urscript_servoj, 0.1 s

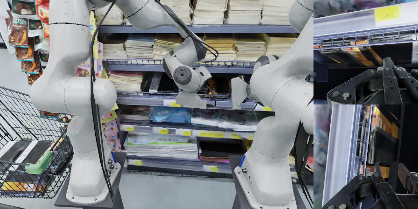R joints -68 19 56 -157 152 139 -95, 467 -286 76, 82 28 -50, 50 7 86, 33. L joints -2 27 -44 -134 130 140 -139, 442 -104 86, 73 -24 -64, 31 95 -1, 0. Camera -525 -3 700, 80 9 -59, 8 -100 -5
servoj([-1.1887, 0.3245, 0.9693, -2.7486, 2.6472, 2.4256, -1.6639]) # right
rq_move(159) # right
servoj([-0.0313, 0.4722, -0.7744, -2.3354, 2.2651, 2.4441, -2.4324]) # left
rq_move(255) # left

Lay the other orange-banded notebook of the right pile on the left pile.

servoj([-1.1854, 0.3337, 0.9432, -2.7559, 2.6153, 2.3871, -1.7168]) # right
rq_move(158) # right
